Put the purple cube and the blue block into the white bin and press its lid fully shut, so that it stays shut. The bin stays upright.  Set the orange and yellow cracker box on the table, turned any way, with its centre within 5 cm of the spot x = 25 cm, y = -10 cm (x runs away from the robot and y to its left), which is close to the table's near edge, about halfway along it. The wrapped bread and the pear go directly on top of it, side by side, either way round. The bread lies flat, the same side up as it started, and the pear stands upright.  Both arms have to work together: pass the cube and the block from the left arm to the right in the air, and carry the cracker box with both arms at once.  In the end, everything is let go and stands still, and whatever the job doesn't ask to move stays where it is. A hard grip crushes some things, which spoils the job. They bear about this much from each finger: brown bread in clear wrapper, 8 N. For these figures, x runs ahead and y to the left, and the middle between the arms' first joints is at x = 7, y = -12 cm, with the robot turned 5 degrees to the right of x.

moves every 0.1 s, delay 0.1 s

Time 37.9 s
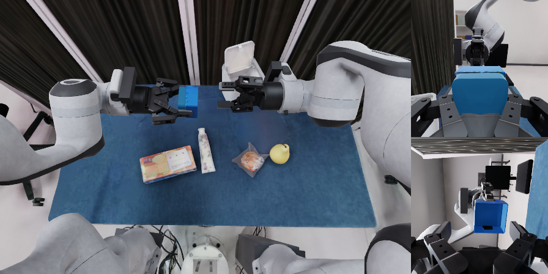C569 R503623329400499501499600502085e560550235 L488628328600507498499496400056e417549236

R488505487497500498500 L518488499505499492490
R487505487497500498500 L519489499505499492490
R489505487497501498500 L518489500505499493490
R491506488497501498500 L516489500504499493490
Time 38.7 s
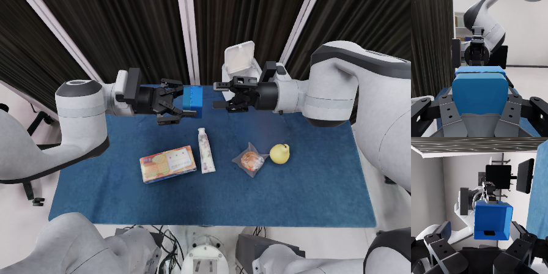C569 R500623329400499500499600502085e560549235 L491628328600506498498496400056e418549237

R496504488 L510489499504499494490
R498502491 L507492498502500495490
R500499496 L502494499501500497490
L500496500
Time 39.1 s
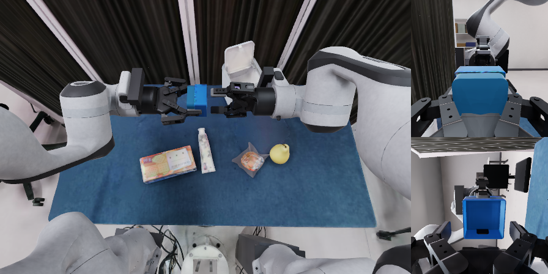C569 R498625325400500501500600501085e560549232 L494626328600501499499499400056e418549237

R502499503 L498498501
R501500503 L498499501
R500501503 L498499500
R499501502 L498499500
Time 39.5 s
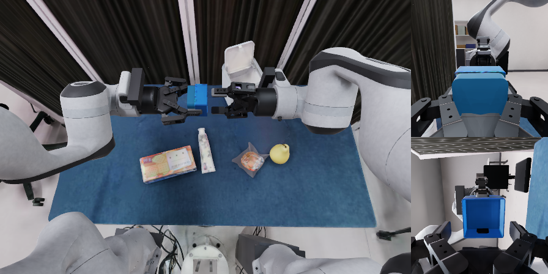C569 R499624325400500502500600500085e560549231 L494625328600500499499500400056e418549237

R499501502 L498499500
R500501502 L498499500
R500501503 L498499500
R500501503 L498499500
R500501503
R500502502
R500502502
R500503501
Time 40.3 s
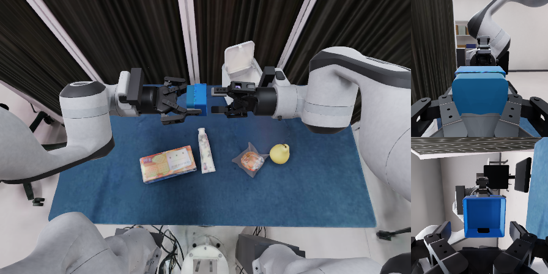C569 R499624325400500502500600500085e560549231 L493625328600500499499500400056e418549237

R500503501
R500503501
hold
hold
hold
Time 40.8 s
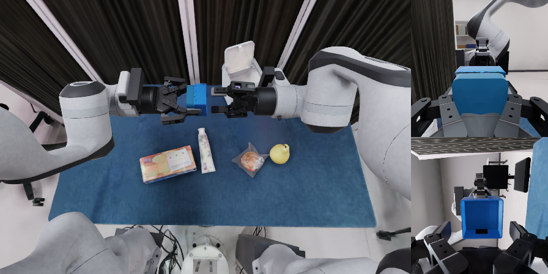C569 R499625326400501502501600499085e560549232 L493625328600500499499500400056e418549237

hold
R500498498
R500498498
R496499498
R493500498
R490501497
R487501498
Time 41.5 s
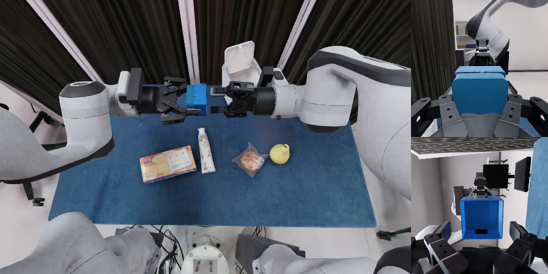C569 R498625325400501501501600499085e560549232 L493625328600500499499500400056e418549237

R487502499
R489502500
R493503501
R496503502
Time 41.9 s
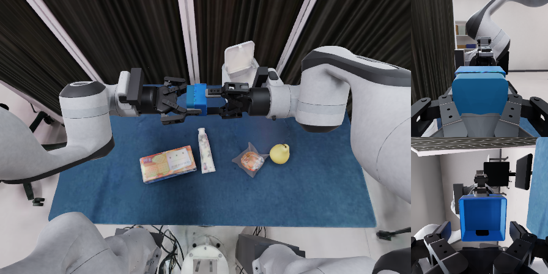C569 R495624324400500499500600499085e559549232 L493625328600500499499500400056e418549237

R498503502501503500460
R498503502501503500460
R498503500501502500460
R499502498501501500460
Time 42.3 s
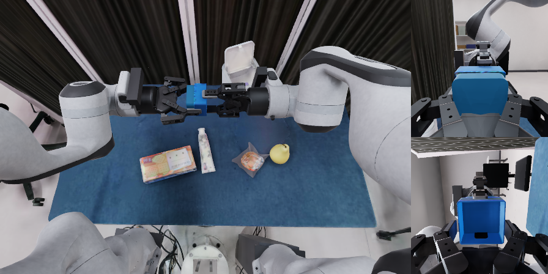C569 R494625325400501501501600499065e559549232 L493625328600500499499500400056e418549237

R499500498501500501460
R499500498501500501460
R499499498501500501460
R500499499
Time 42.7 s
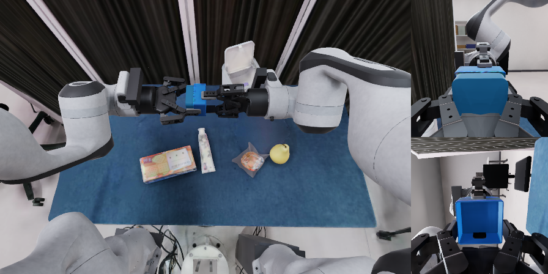C569 R494625325400500501500600499062e559549232 L493625328600500499499500400056e417549237

hold
hold
hold
L502500500500500500529
L502500500500500500529
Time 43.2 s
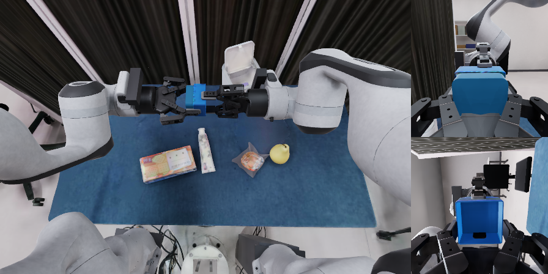C569 R494625325400500501500600499062e559549232 L493625328600500499499500400056e417549237

L502500500500500500529
L501500501500500500521
R503499501 L500501501500499500507
R503499501
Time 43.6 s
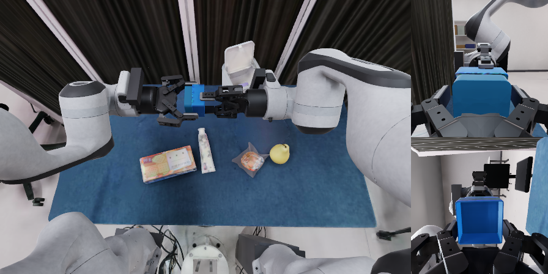C569 R493625325400500501500600501062e559549232 L493625327600500498498500400085e417549237

R503499501
R502499501
hold
hold
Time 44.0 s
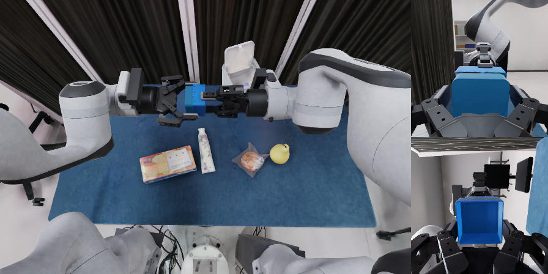C569 R494625325400500501500600501062e559549232 L493625327600500498498499400085e417549237

hold
hold
R508501501 L494500501
R516501503 L488499501
R521504508500499494490 L481501500500500500460
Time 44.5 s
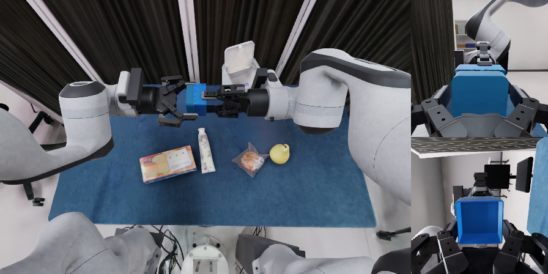C569 R495625325400499502499600500062e559549232 L493626328600501499499499400085e417549237

R522507511501497488490 L475502499500500501460
R521511518503495480490 L471505495499501503460
R520513526504494475490 L469507491498503505474
R519514533505493471490 L469512486496504509490
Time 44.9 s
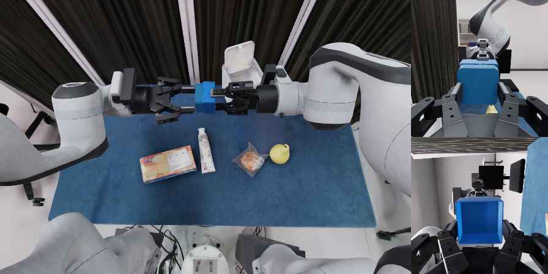C569 R501626328400508501508600501062e560549232 L488627329600502501501499400046e416549236

R519515535506493470490 L470516484495504512500
R518517537506493470490 L471520483494504514500
R517520537506493470490 L472522482494503516500
R517521538505493470490 L474524481494503517500
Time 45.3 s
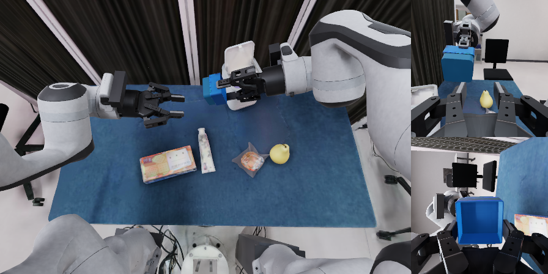C569 R507628335405530498530595505062e560549233 L480631326599512499499495400040e414549233

R517521539505493470490 L475525481493503518500
R517520540505493470490 L475525481493503518500
R517519541506493470490 L474526481493503518500
R518518541506493470490 L474526481493503518500
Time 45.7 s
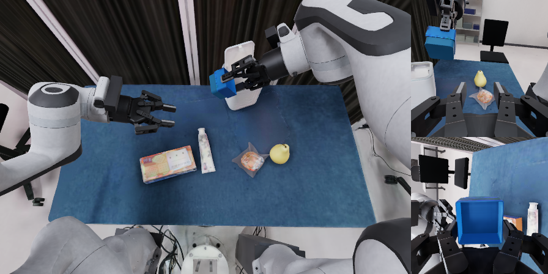C569 R513633345418558495557582511062e558550238 L472639322595530496499488401040e412550227

R518516542506493470490 L473527481493503518500
R518515542506493470490 L473527481493503518500
R519514544506494470490 L473527481492503518500
R519514544507494470490 L473527481492503518500
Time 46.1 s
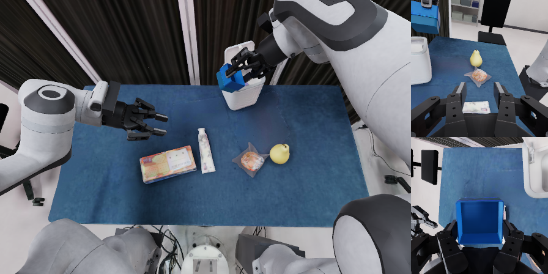C569 R519638354437578493576563518062e555552244 L465646318589545492500482402040e412550224

R519513545507494470490 L473527481492503519500
R519513545507493470490 L472528481492503519500
R518512545507493471490 L472528481492503519500
R517511544507494472490 L472528480492503518500
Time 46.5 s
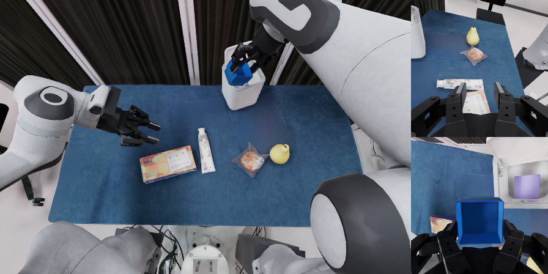C569 R525642363461592493589539524062e551555251 L458654314580559487502476403040e413550222

R517511543507494472490 L472528480492503519500
R515511539507495474490 L471528480491503519500
R513510535507495476490 L471529480491502519500
R511513531507496481490 L470529480491502519500
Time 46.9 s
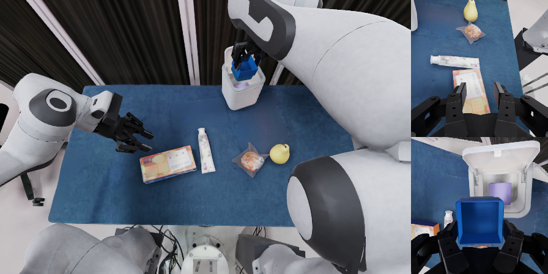C569 R530646372485599495594516530062e547559257 L451661310569570482505471404040e415550221

R510515528506496485490 L469530480491503519500
R509518524505497490490 L469531480491503520500
R508519521504498493490 L468532481490503520500
R506515518504498494490 L469532481490503520500
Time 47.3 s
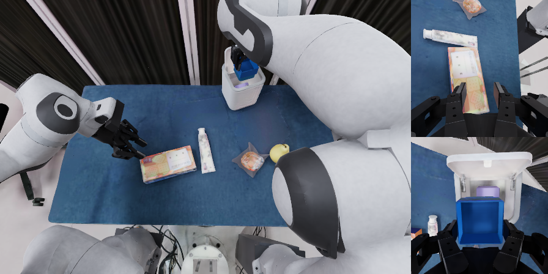C569 R532653376495600497595506532062e545562261 L444668305556580478509467406040e416549221

R504511515504498495490 L469533482489503520500
R503510514504497495490 L470533483489503520500
R502512512504497496490 L470534484489503519500
R502517511504497496490 L472532486489503518500
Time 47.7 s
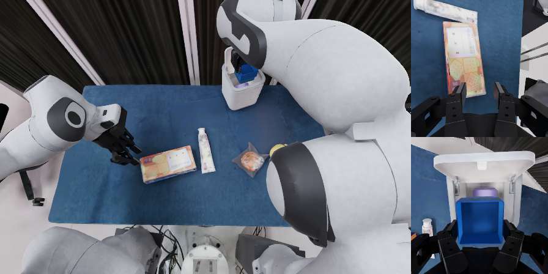C569 R533657377497600496595504531062e544564264 L439673302544586474513465407040e418549221

R502523510504497496490 L474531487489503518500
R501527509504497497490 L475530488489503517500
R501529508504497497490 L477530489490503516500
R499528507504497498490 L477531489490503515500
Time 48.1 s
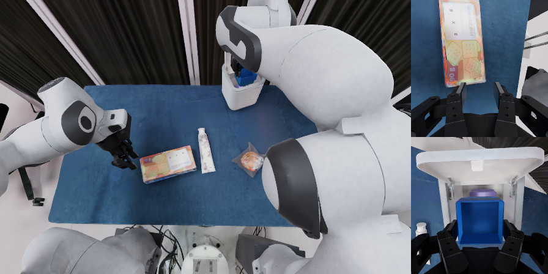C569 R533665378498600497595503531062e543566266 L435680299531590468518462409040e420548225

R499524507503497498490 L478531489491502514500
R498516507503497498490 L480526490492502511500
R498511508503497499490 L482523492492502510500
R498509508504497499490 L483520493492503509500
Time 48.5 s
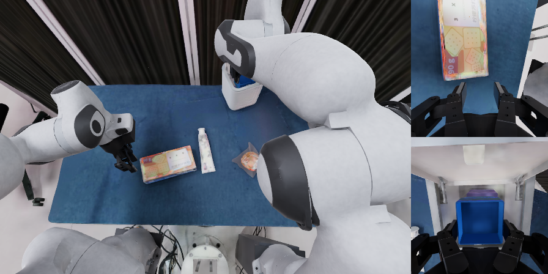C569 R533673378500600497595502531062e542568268 L433685298523591465521461411040e423548231

R498508508504497499490 L484518494493503509500
R498505508504497500490 L485516494493502508500
R498505507504497500490 L485515495493502508500
R498505508504497500490 L485516495493502508500
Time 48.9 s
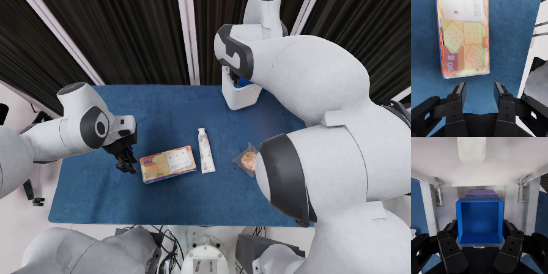C569 R534676378500600497595501531062e542569269 L432687298520591464522460411040e424548233

R498506508503497500490 L485516495494503508500
R497506507503497500490 L486516496494503508500
R497506508503497500490 L487516495493503508500
R497503508504497500490 L487514495493502507500
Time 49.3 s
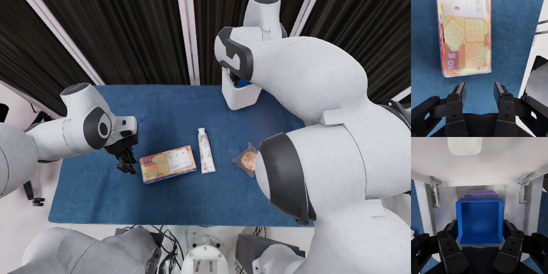C569 R534678378500600497595501531062e542570269 L431689298517591463523460411040e425548235

R496501508504497500490 L487513495494502506500
R496499508504497500490 L487511496494503506500
R496498508503497500490 L487510497494503505500
R496498508503497500490 L488510496494503505500
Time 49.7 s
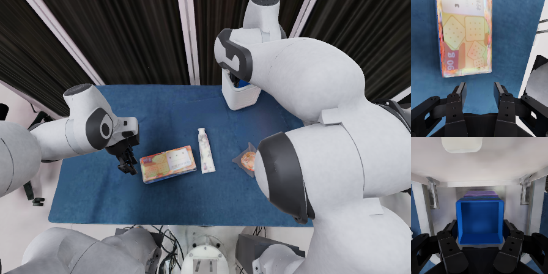C569 R534679378500600497595501531062e541570270 L431690297516591462524459412040e426548236

R497498508503497500490 L488510496494503505500
R498498507503497500490 L489509497495502505500
R499499505502497499490 L491507498495501504500
R501499503 L494505498496501503500
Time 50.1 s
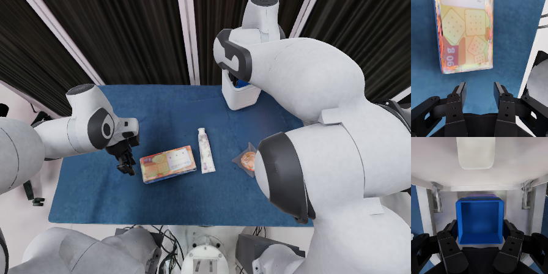C569 R533679380499600499595501532062e542570270 L429691297513591460523458412040e426548239

R502499501 L497502498
R502500501 L499500497
R502500501 L501497498
L501496498
